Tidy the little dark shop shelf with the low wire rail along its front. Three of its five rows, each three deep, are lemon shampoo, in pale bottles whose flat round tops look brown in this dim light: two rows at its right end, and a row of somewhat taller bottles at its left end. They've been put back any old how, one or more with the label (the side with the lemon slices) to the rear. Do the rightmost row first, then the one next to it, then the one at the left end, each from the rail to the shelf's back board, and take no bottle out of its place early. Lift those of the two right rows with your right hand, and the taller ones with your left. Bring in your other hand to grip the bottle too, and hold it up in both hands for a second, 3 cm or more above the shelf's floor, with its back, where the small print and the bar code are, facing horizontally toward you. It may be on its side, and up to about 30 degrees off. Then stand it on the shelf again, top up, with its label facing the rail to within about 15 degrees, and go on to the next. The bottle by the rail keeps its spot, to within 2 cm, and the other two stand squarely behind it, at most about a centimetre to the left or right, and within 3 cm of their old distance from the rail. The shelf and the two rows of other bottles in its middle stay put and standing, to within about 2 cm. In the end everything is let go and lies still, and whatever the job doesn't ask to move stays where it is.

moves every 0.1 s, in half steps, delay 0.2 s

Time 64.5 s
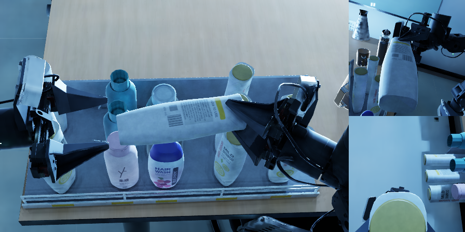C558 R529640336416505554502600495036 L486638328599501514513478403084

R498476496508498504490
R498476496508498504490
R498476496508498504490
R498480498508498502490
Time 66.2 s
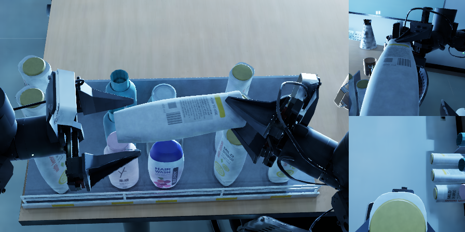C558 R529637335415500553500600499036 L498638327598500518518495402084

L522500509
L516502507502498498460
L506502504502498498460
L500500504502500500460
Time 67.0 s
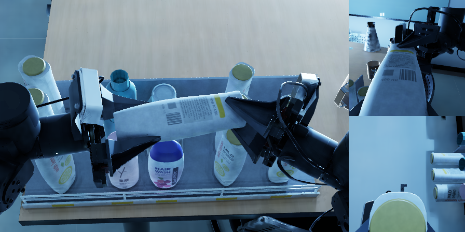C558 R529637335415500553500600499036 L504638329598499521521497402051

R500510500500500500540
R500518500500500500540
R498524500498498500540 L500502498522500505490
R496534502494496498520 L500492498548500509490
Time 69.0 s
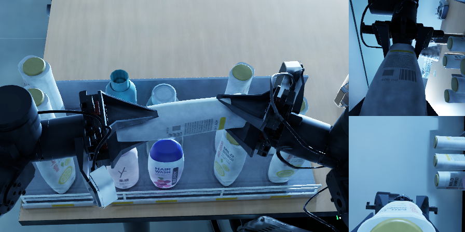C558 R525638336407499537500600501042 L504638328598499519501600500051

R500506498
R498502498 L498496502
R498498498 L498496502
L498496502
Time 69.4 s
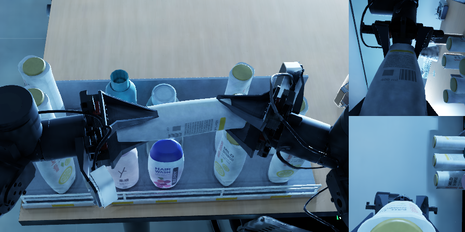C558 R525638336407500537500600500042 L504639328598499519501600499051

hold
hold
hold
hold
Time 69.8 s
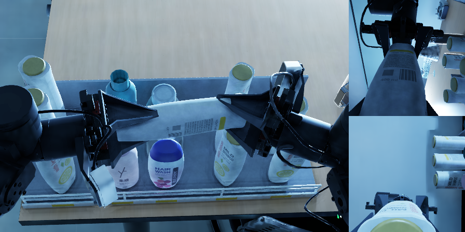C558 R525638336407501537501600500042 L504638328598499520502600499051

hold
hold
hold
R500508498498498500539 L500496500
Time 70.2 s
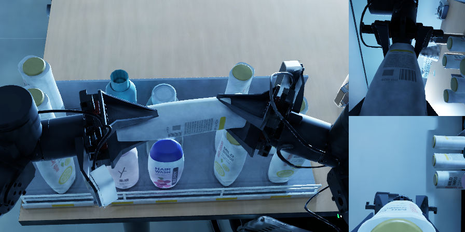C558 R525638336407501537501600500042 L504638328598499520502600499051

R500516498498498500539 L500494500
R500518500498500500534 L500496500462500492490
R502518508500506500515 L502492494425504484490
R504512508500506502500 L505490488391508476490
R504506508500508502500 L505490490375508471490
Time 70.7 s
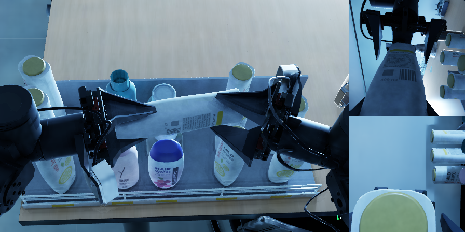C558 R525639334406501534501600499078 L503639330597500523502600494051

R506504508500508502500 L505490490370508468490
R506502508502510500500 L505488490368508468490
R506502508502510500500 L505488490366508468490
R508502508502510500500 L505490490366508468490
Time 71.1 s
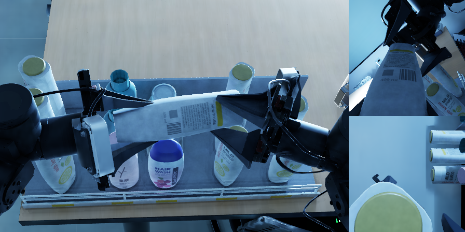C558 R525640334406501535501600499080 L503639330597501523517564425051

R508504506500510500500 L505492490364508468490
R508504506500510502500 L505494490366510468490
R508504506500510502500 L505494490366510468490
R508504508500510502500 L505492490366510468490
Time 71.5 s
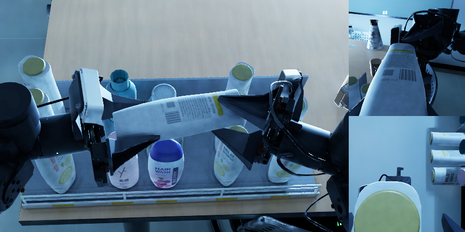C558 R525640333407501537501600499080 L503639330597501523523487404051

R506494508502510500500 L505490488366510466490
R506488508502508500500 L505490488368510466490
R506486508500508500500 L505492488377510471490
R506484508500508500500 L505494490387510474490
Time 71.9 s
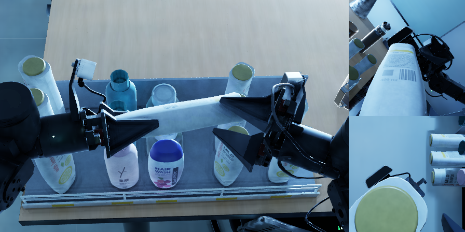C558 R526640333408501538500600499080 L503639330597501523513417445051

R504490508500508500500 L505496490429508482490
R503496510500508500500 L505494488467508490490
R503500510500506500500 L505494488490506495490
R503500510502506500500 L505494490496506498490
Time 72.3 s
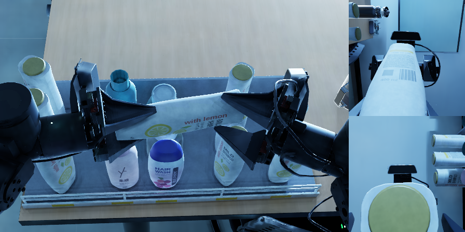C558 R526638333408501539500600499080 L503639330597500522501400498051

R504500508502506500500 L505494490498506498490
R503500510502506500500 L505494488498506498490
R504500508 L505494490500506498490
R502500504 L504494492
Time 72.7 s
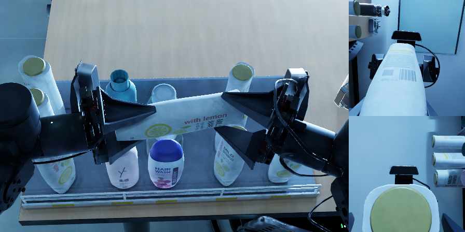C558 R526638333408501540500600499080 L503639330597500522500400501051

L502494496
hold
hold
hold
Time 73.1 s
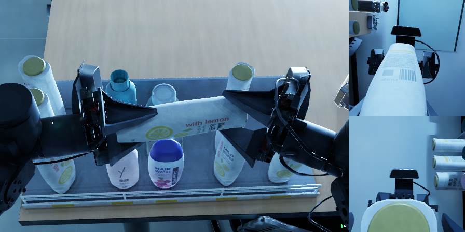C558 R527637334409500541500600500080 L504638329598500520499400502051

hold
hold
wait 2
R500500500500500500460
R500500500500500500460
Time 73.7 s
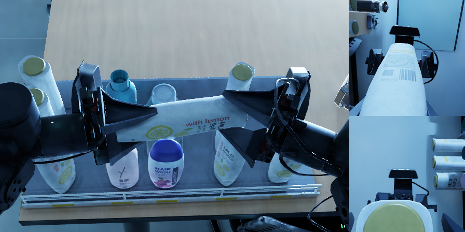C558 R527638334409500541500600500080 L504638329598499520499400501051

R500500500500500500460
R500500500500500500460
R500502500498500500460
R500502500498500500460
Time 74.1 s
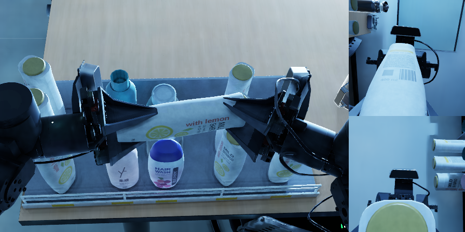C558 R527637334409500542500600500042 L504638329598500520499400501051

R500502500498500500460
R500498498500500502490 L498504498500500500535
R500494498 L496508498500500500535
R500490498504500502490 L486516497500500500530
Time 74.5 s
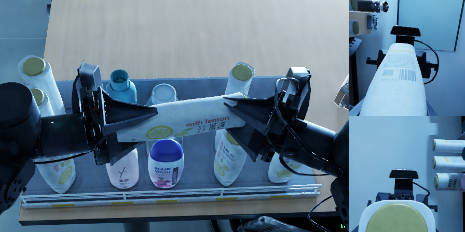C558 R527637334409500542500600500041 L504638329598500520499400501051

R500478496508500502490 L476532495494500502510
R506474500510500499490 L458536494490500503500
R512472507510502493490 L444530491490500503500
R523468513513504485490 L439524488492500504500
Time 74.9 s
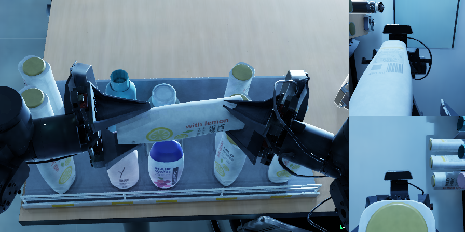C558 R527639334409502542501600497041 L500637328598497519497400497084

R533468520515506477490 L439526486490500503500
R545470527516508469490 L453526489488500503500
R548472529516508463490 L464526492488500503500
R552472531516508461490 L484528497486502503500
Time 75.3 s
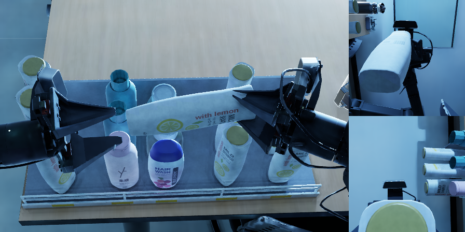C558 R531637337411509545510600500041 L490637326598496520497400495084

R552474531516506461490 L494528502486500503500
R552474531516506459490 L500526502486500503500
R550472529516506459490 L500526504488500503500
R548472529516506461490 L500524504488498503500
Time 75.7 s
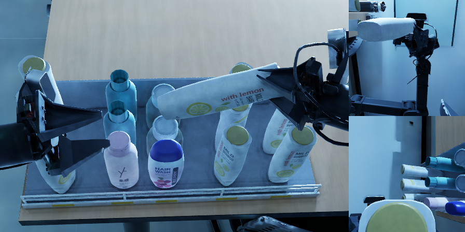C558 R542634346420530553537593505041 L486637324598497519498400495084

R548472531516506461490 L500522504490498501500
R548472533516504461490 L500520504492498502500
R546472535518504461490 L500512504
R544476535518504463490 L498506504
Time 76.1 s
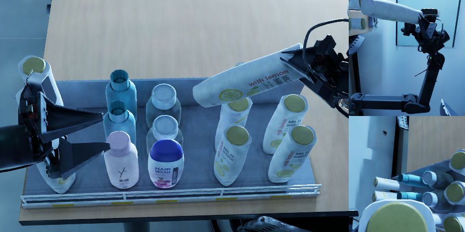C558 R553632353435546560562579506041 L486639324598498519498400498084

R544478537516506463490 L498504502
R544484541516506461490
R542488542516504459490
R535498546514504459490
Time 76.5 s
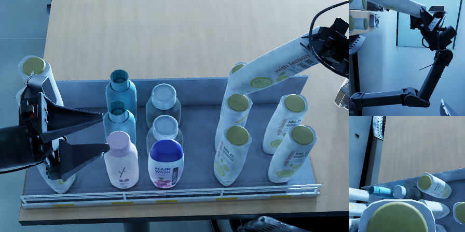C558 R562632361452558566580559507041 L486640325598499519499400500084

R531504548512504461490
R519518549510502465490
R509528547506498466490
R499534546506496472490
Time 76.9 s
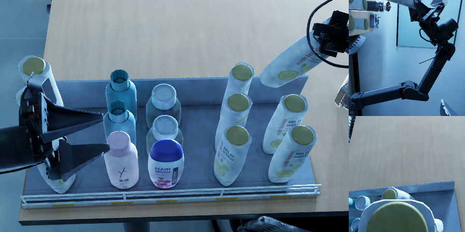C558 R570636369471567569593535504041 L486640325598499519499400500084

R495536546503498476490
R492536542503498480490
R488538541503498482490
R488540537503498484490
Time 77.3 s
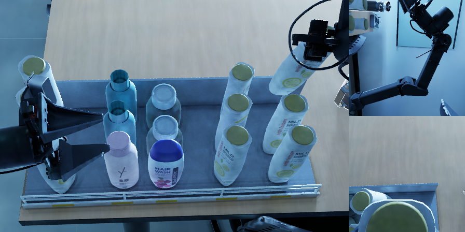C558 R571649376484574565598518505041 L486641325598499519499400500084

R488542537503498486490
R488544535503498488490
R486544533505498488490
R486542531505498490490
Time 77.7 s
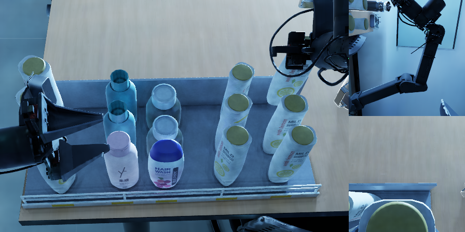C558 R569660380490579560600508505041 L486641325598499519499400500084

R486538531506498492490
R493514526508500496490
R497508520508500498490
R497508518510500499490
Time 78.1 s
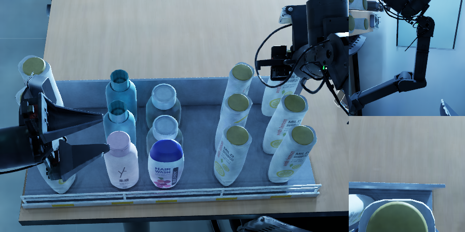C558 R567674384495583556600501507041 L486640325598499519499400500084

R497502516510500499490
R497498514510500499490
R497494516512500501490
R497498514510500501490
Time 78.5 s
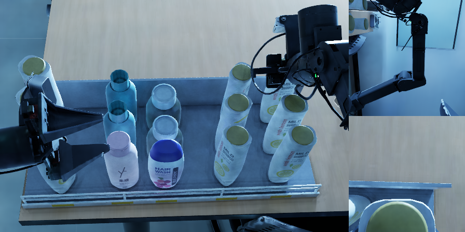C558 R567681384496584555600500508041 L486640325598499519499400500084

R497492512510500501490
R498496508508500500490
R498502506506500500490
R498506506
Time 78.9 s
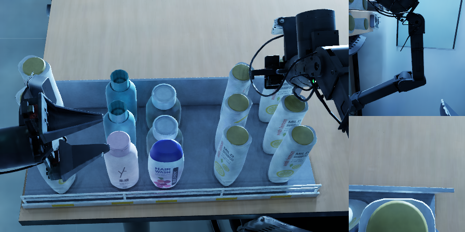C558 R566682386496582557600500508041 L486640325598499519499400500084

R500510504
R498510498498502502522
R499510490492502502522
R499510490492500502519
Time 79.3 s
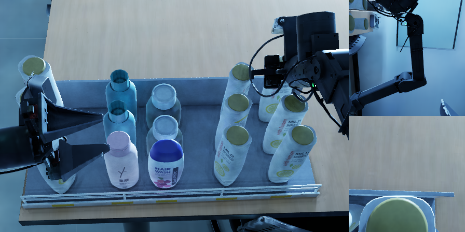C558 R566682387496580560600500508042 L486640325598499519499400500084

R498500494
R498492500
R498494500
R496494500
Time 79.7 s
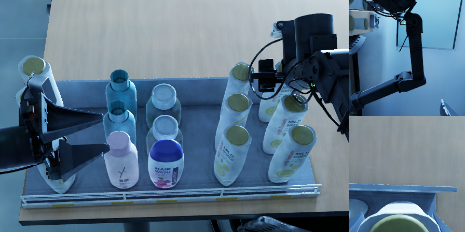C558 R566685385496583556600500508062 L486640325598499519499400500084

R496494500
R498496500
hold
hold
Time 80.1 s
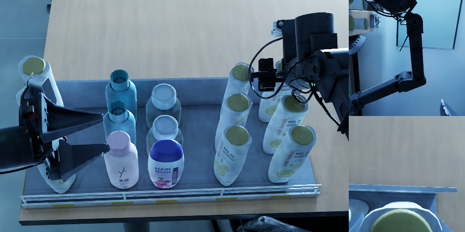C558 R566684385496582557600500508062 L486640325598499519499400500084

hold
hold
hold
hold
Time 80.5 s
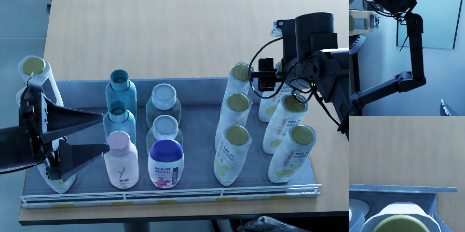C558 R566684385495582557600500508062 L486640325598499519499400500084

hold
R500494500
R500488500
R502472496
R502464494
R505454478498496498500
R506448462496494496500
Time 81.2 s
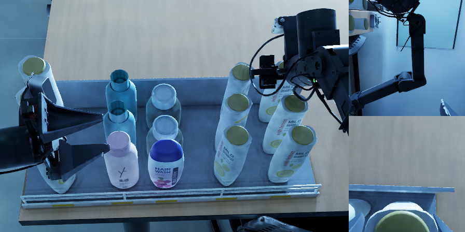C558 R566681385495582557600500508062 L486640325598499519499400500084

R497448444496488496500
R490450437498486496500
R478468435496482498500
R468484434494482498500
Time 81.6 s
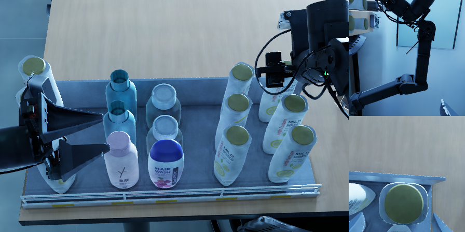C558 R566671378494583556599499512062 L486640325598499519499400500084

R460494436494480498500
R460496438496482498500
R457500439496482500500
R457502441496482500500
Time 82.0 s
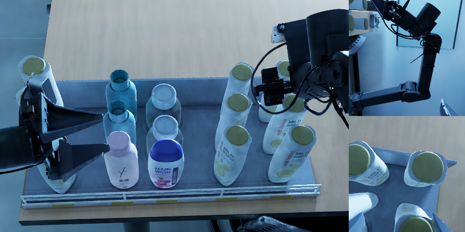C558 R561667366489584552598499522062 L486640325598499519499400500084

R455504441496482500500
R455506443496482498500
R472504464498488498500
R476506469498490498500
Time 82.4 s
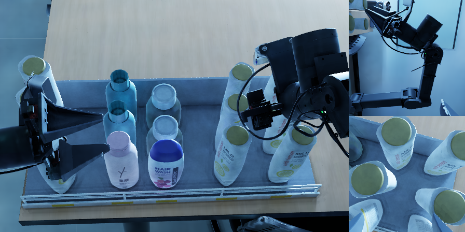C558 R552667355484586549595500532062 L486640325598499519499400500084

R476508469498490500500
R474506468498490500500
R481502481498494500500
R485504485498494500500
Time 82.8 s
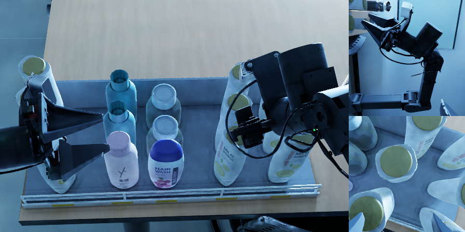C558 R547668348481586547592500539062 L486640325598499519499400500084

R487506483
R487506481498494498500
R489504485
R491504487500496498500
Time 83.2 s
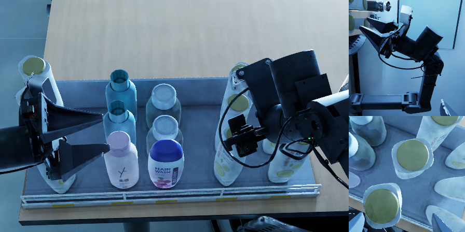C558 R545668345479587545591500542062 L486640325598499519499400500084

R493504488
R491504487500496500500
R492504492
R496502496
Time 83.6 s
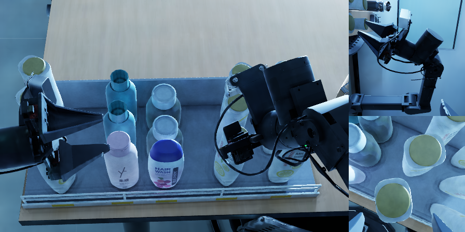C558 R542669342478587544589500545062 L486640325598499519499400500084

hold
hold
hold
hold
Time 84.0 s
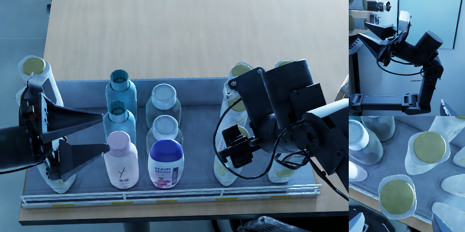C558 R542669341478587544589500545062 L486640325598499519499400500084

hold
R494504508
R491508512
R487526517500498500500
R487540521500496500500
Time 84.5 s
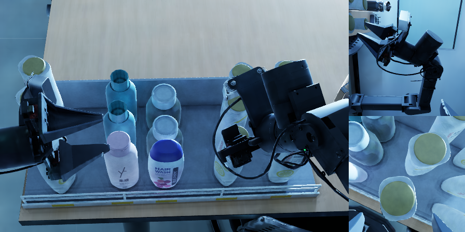C558 R541669341477587544589500545062 L486640325598499519499400500084

R489552519
R491556516
R493550512
R496542508
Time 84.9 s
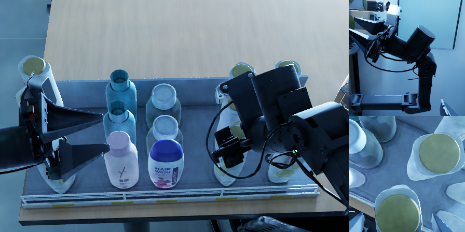C558 R539677344477587543589501546062 L486640325598499519499400500084

R498528506
R498520504
R498510504500498500460
R498506502500498500460
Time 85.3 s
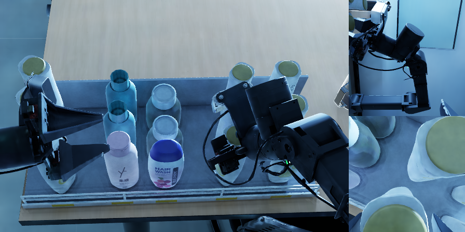C558 R539684345477587544589501546062 L486640325598499519499400500084

R500504502500498500460
R500504502500498500463
R500502502500498500463
R498504502500498500463
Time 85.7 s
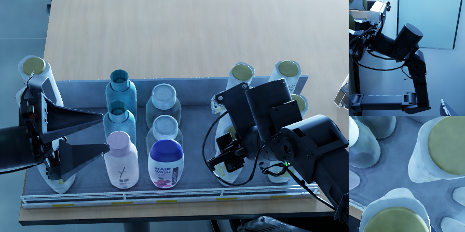C558 R539684345476587544588501547038 L486640325598499519499400500084

R498492504 L500500500504500500500
R498480506504500502490 L500500500510500503500
R498458504 L502498502520502505500
R498436506504500506490 L502498502526502505500
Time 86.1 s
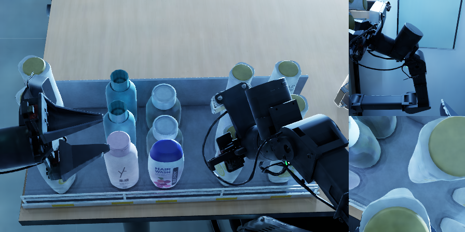C558 R539684345476587543588501547038 L486641325598499519499400499084

R498414506503502510490 L500498504532500506500
R498408504501502514490 L500498502536502506500
R502428500499502510490 L500496502530502506500
R500430498495502514490 L502496502528502506500
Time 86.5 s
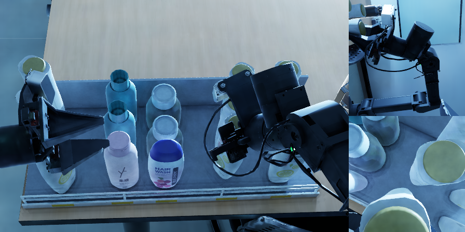C558 R538676345474586543588503548038 L486640325598499519502401487084

R500424496493502520490 L502496500528502506500
R498410494493502524490 L502498500530502506500
R498436496497502518490 L502498500520502505500
R494440492493502522490 L502498502524502505500
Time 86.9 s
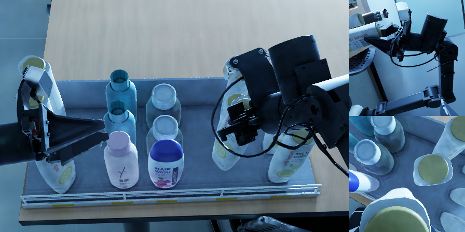C558 R539662346467585540588513546038 L486640326598499519506406467084

R493432490488504529490 L502498502530502506500
R491428489490502529490 L502500500528502506500
R487432487490502533490 L502496500532504506500
R485438485484502539490 L502496500538504506500
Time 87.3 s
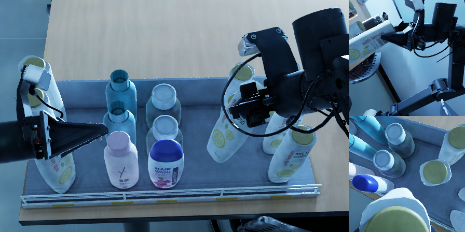C558 R539651346457582537587526542038 L486640326598500519509412453084

R479442483481502547490 L500496500542504508500
R475444481483502549490 L500496502544502509500
R471452478485502549490 L500496502546502509500
R471456478485502551490 L502498502546504509500
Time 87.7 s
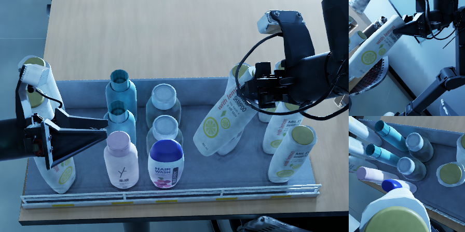C558 R538642345442575532581547536038 L486639326598500518512426434084

R471458478489504551490 L502498502546504509500
R471454478491504552490 L502498502544502509500
R469456478493502554490 L500498502544502507500
R469458478493502554490 L500498502544504507500
